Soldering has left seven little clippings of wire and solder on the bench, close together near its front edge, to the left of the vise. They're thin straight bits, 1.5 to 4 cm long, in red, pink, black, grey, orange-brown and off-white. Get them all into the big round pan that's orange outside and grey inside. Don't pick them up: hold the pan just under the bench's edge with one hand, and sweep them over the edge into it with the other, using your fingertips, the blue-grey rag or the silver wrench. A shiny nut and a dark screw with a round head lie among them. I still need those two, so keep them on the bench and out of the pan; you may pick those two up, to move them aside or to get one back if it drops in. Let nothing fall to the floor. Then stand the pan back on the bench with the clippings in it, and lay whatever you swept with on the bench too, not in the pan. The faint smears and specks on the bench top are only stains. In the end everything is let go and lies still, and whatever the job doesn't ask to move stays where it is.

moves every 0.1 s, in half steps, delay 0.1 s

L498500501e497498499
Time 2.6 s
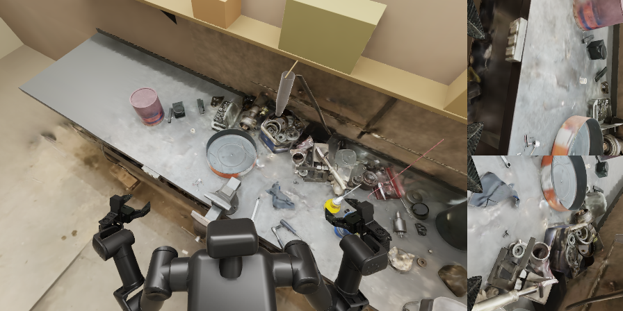C561 R603757334470558576592495539095e592771237 L382792354528558577593502464095e404779239

L494500501499502503500e486492497
L487502501496504505500e472482494
L481502500494504506500e459472490
L476500503494504509500e448462488
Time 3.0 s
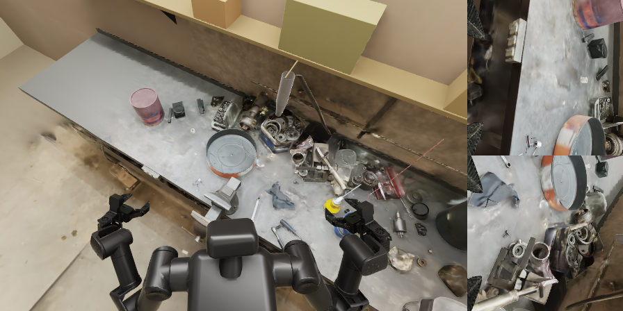C561 R603757334470558576592495539095e592771237 L380791354529559576593503462095e400777238

L472502504491506512500e437452490
L473500505490508514500e429440492
L473498510489510512500e425430497
L473496514489510512500e422418506
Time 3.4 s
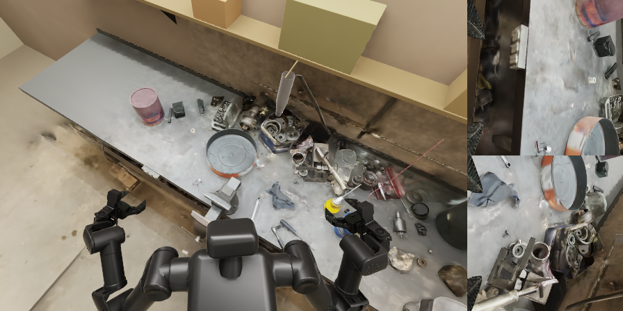C561 R603757334470558576592495539095e592771237 L376791356528565571590508457095e388766237

L477496519487510513500e424408514
L486498523485512514500e427400527
L495496529485510514500e433394539
L503498536484510512500e441390553
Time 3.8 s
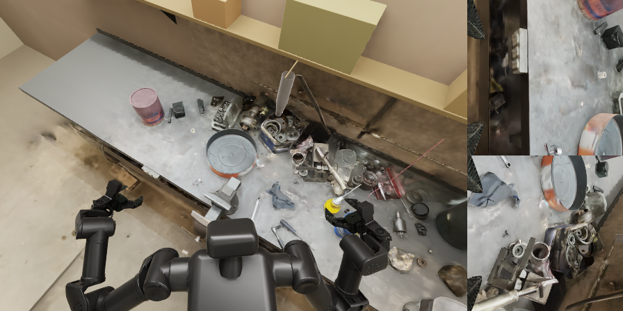C561 R603757334470558576592495539095e592771237 L373789362527573563586511450095e372747241

L514500541484510512500e451388568
L526506545484510512500e464392582
L541512547483510511500e478398594
L555518551482510509500e493406606
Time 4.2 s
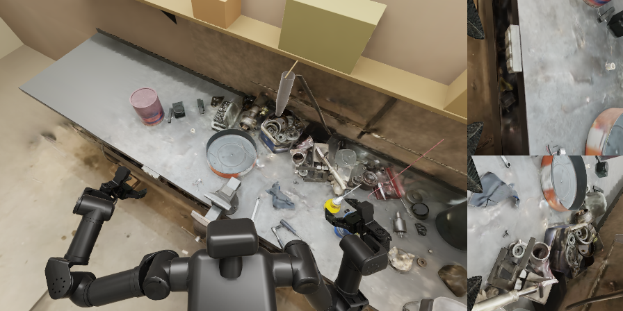C561 R603757334470558576592495539095e592771237 L378788371526581553581512443095e363725256

L567524550482508509500e507416613
L579534547482508509500e521428617
L586538543484508508500e533440618
L595544540485506507500e546452615
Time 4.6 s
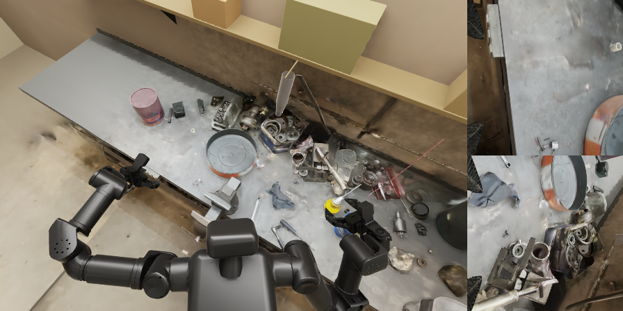C561 R603757334470558576592495539095e592771237 L394792382524587542578508438095e365709278

L602552531485506507500e554466610
L605556522485506507500e560480604
L607556513486504504500e565490596
L605554506486504504500e566496584
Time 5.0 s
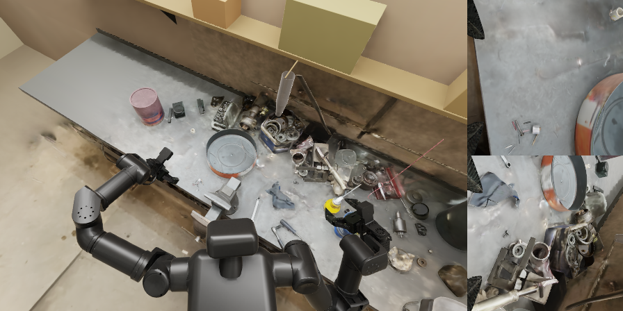C561 R603757334470558576592495539095e592771237 L416802388522592533576505435095e376702300

L596552499489504505500e564504573
L588548495490504504500e559508560
L576542493492502503500e552510550
L561534493492502503500e545510538
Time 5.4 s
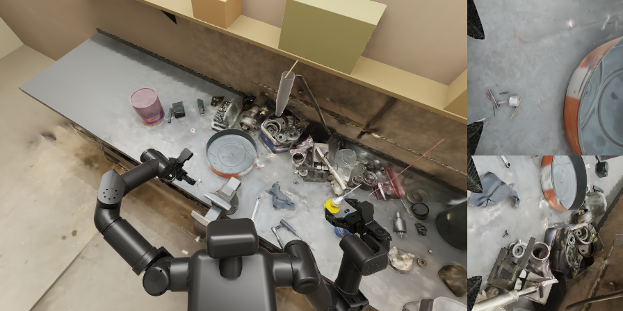C561 R603757334470558576592495539095e592771237 L435812388521595525574501433095e388702314

L544524491494502501500e533508527
L526514496e518504514
L509506499e508502505
hold
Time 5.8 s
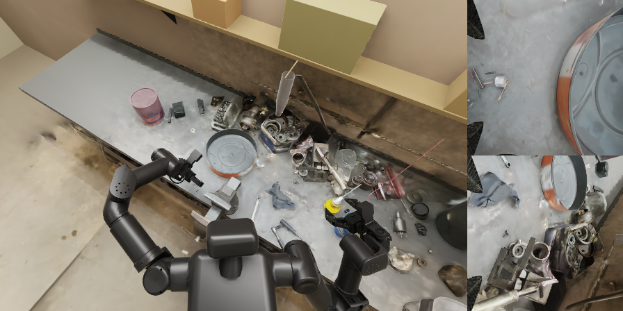C561 R603757334470558576592495539095e592771237 L443815387521595522573500432095e394703319

hold
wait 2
L500510500500500500460
L503518501500500500460
L503524501501500502460
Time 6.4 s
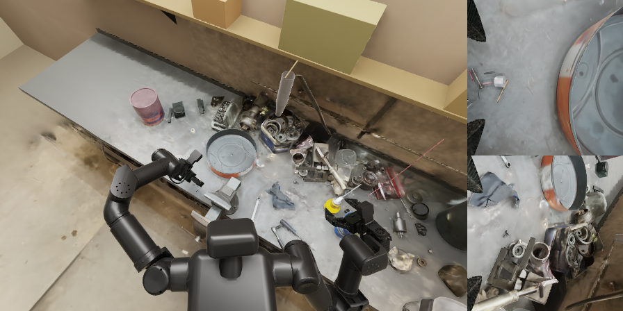C561 R603757334470558576592495539095e592771237 L444817387521595522574500432083e395704320

L504526502501500502460
L506524501498500501469
L503522501498500501479
L503516501500500500490
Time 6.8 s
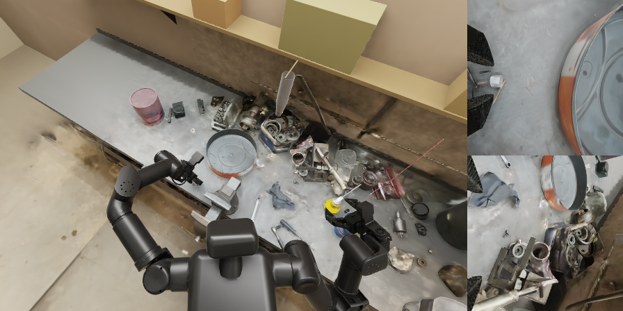C561 R603757334470558576592495539095e592771237 L444821388520596522574500433034e396706321

L503514501
L501512502
L501510502
L501510502
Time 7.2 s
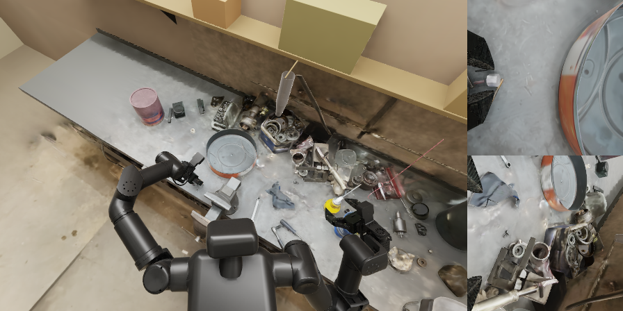C561 R603757334470558576592495539095e592771237 L445824388520596522574500433028e397708322

L502510503
L501510502
L502506499
hold
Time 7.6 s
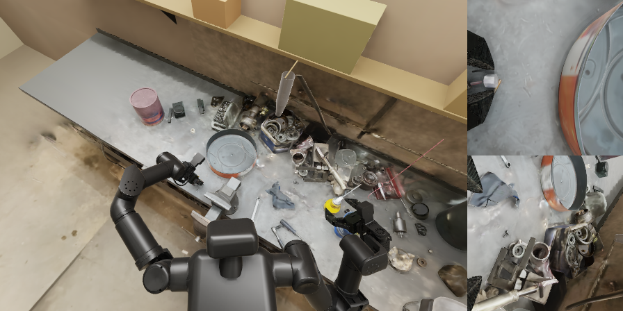C561 R603757334470558576592495539095e592771237 L445826388520596522574500433028e398709323

L500500500500502500473
L500500500500502500473
L500500500500500500482
L501500502500500500485
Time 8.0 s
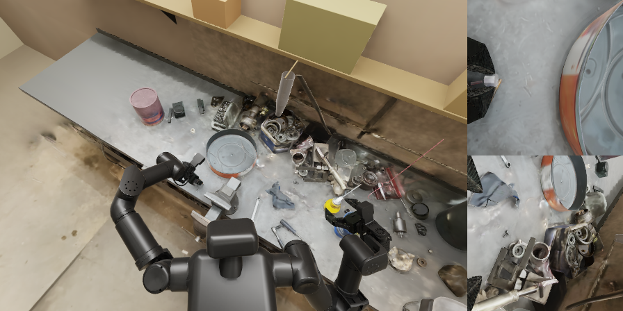C561 R603757334470558576592495539095e592771237 L445826388520596522574500432017e398709323

L501500502500500500485
L500500500500500500485
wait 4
L500484500
L500466500
L478456509
L457458517
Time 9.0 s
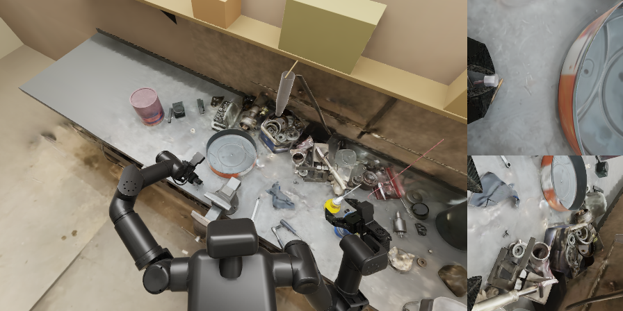C561 R603757334470558576592495539095e592771237 L445822388520596521573500432017e397707322

L434476522
L429492525
L429500523
L431500522
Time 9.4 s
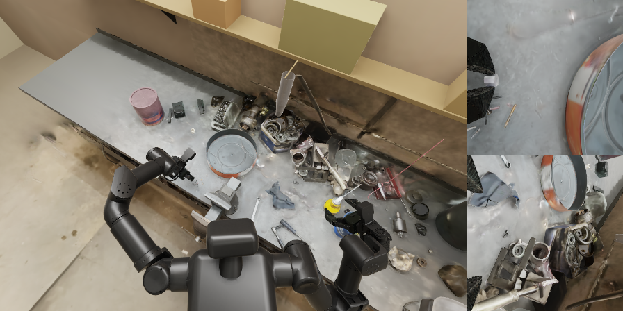C561 R603757334470558576592495539095e592771237 L433818392520596521573500432017e394705319

L429498523
L430498524
L430498524
L434502520
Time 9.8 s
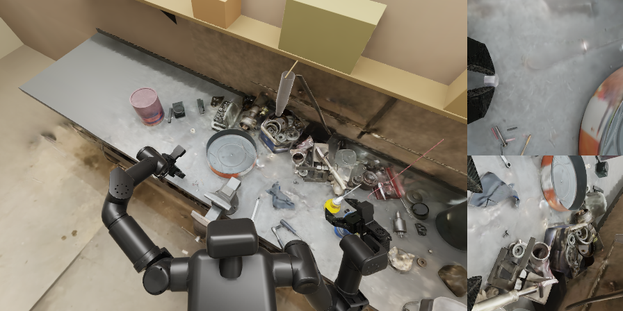C561 R603757334470558576592495539095e592771237 L419818396520596522573500432017e392705318

L441504515
L462502512
L472510508
L476516508
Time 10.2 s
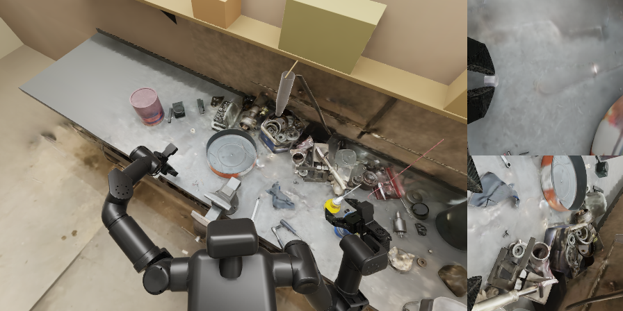C561 R603757334470558576592495539095e592771237 L410819399520595522573500432017e391707318

L477518505
L483514506
L490514504
L497514502
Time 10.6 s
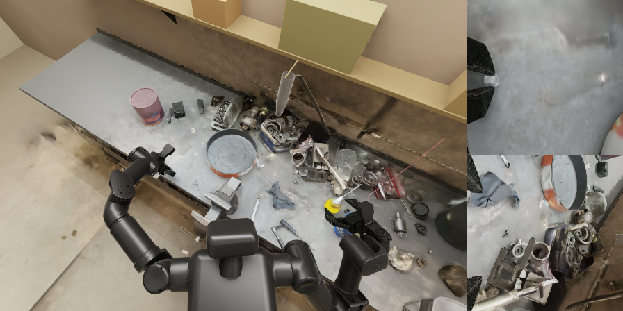C561 R603757334470558576592495539095e592771237 L406822400520595522574500432017e391710318

L500512500
L500510500
L499510503
L499510503
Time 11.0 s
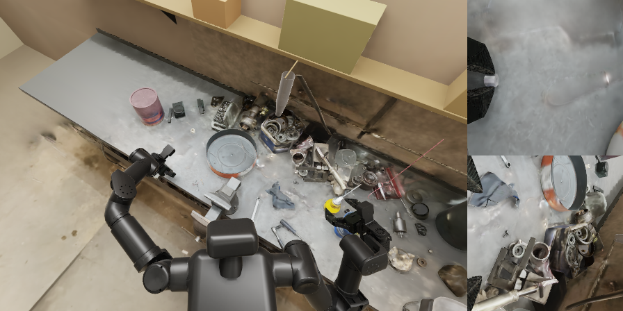C561 R603757334470558576592495539095e592771237 L405824400520596522574500432017e392711319

L501508502
L501504502500500500514
L500500504500500500512
L502498503500500500509
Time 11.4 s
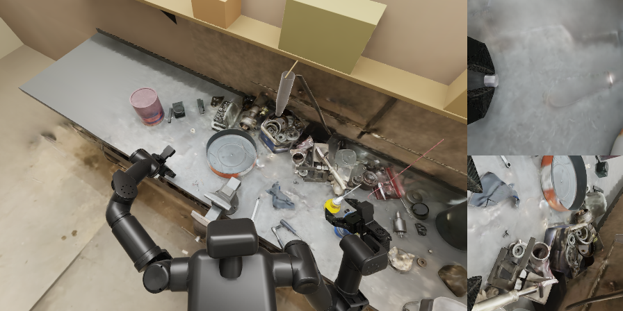C561 R603757334470558576592495539095e592771237 L405826400520596522574500432021e392712319

hold
hold
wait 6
L500480500
L500462500
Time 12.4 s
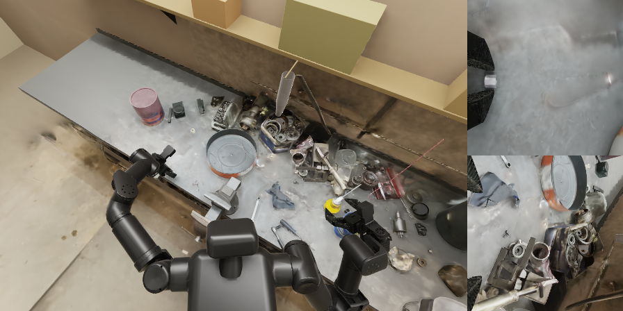C561 R603757334470558576592495539095e592771237 L406825400520596521574500432027e393712319

L510462496500514504500
L519472486498528508500
L531486481496534509500
L532496483497534511500
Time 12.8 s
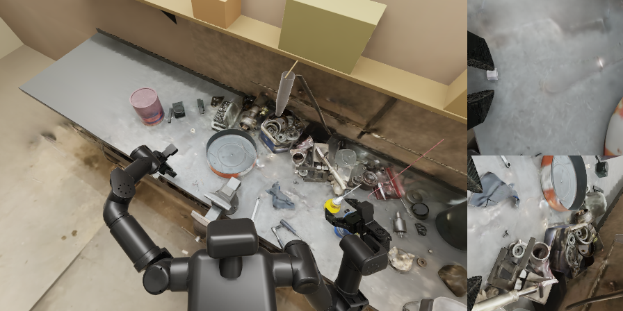C561 R603757334470558576592495539095e592771237 L409819398518597518564502423027e392707319

L531504481497534511500
L531504481497536511500
L531504481496534512500
L531504481495534510500
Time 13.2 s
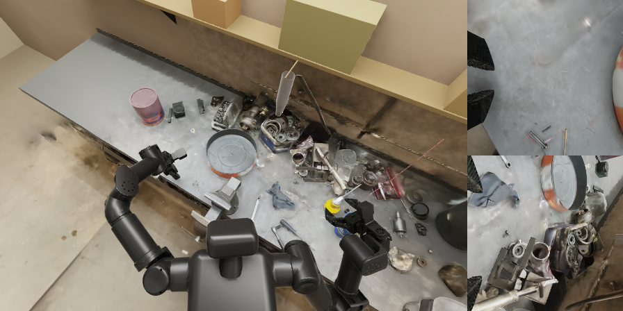C561 R603757334470558576592495539095e592771237 L415819395514598512542505410027e395703320

L531504481496536509500
L528504480497534511500
L530504479496534512500
L531504481496534512500
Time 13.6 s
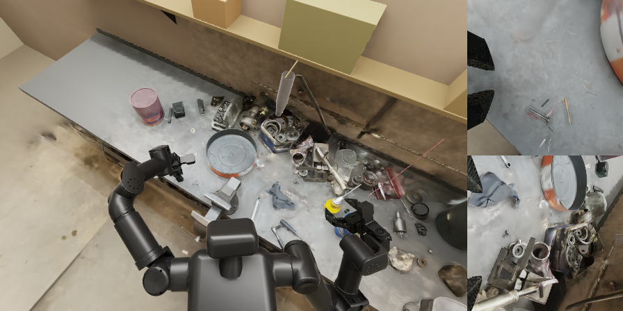C561 R603757334470558576592495539095e592771237 L421820391508599507518505402027e400701323

L531504481496534512500
L528504480496534509500
L516502488499520506500
L510502489497516507500
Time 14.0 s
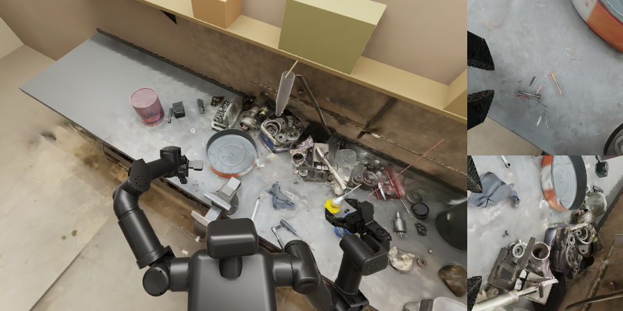C561 R603757334470558576592495539095e592771237 L427820388502600504494504400027e405698325

L513502490497518507500
L517504489498518504500
L511504491498514504500
L506502494498508504500
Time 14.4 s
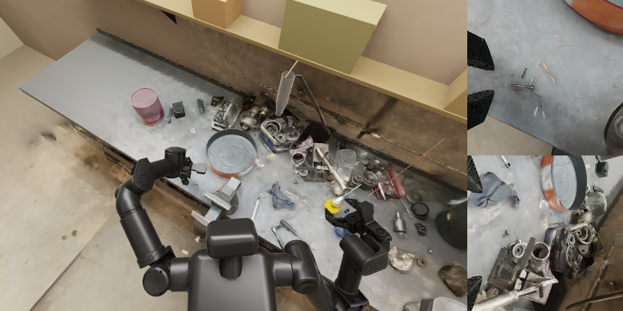C561 R603757334470558576592495539095e592771237 L430821386499600502482502402027e407697326

L504500495499508503500
L506500494499510503500
L507502493499510503500
L507502493498510504500
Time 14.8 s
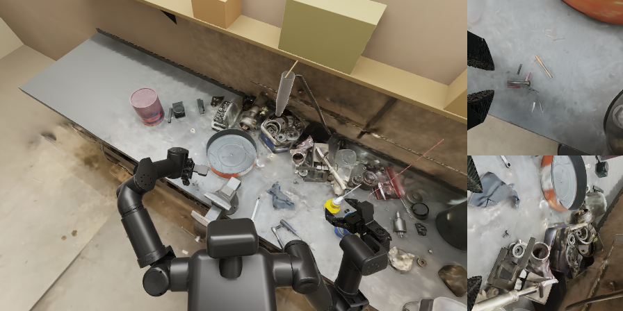C561 R603757334470558576592495539095e592771237 L431821385497600502476501403027e409697326

L506502494498508504500
L503502498
hold
hold
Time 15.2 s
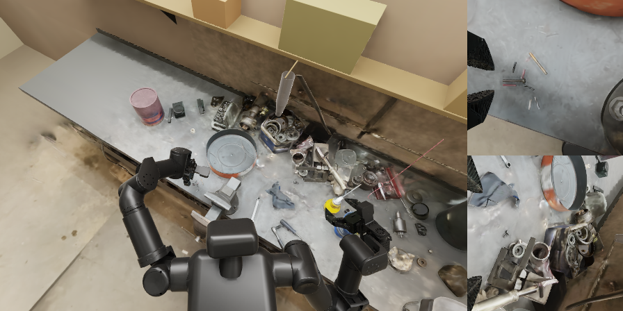C561 R603757334470558576592495539095e592771237 L432821385495600501472500404027e410697327

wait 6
L500504500500500500483
L498508501500500500483
L498510501500500500488
L499508503
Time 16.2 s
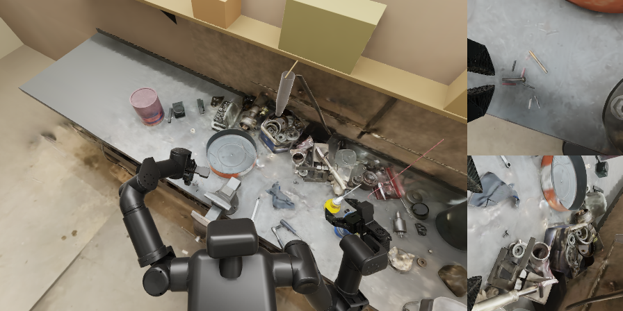C561 R603757334470558576592495539095e592771237 L432822384495600501472500404012e410697327

L501508502
L501508502
L499510503
L500508504
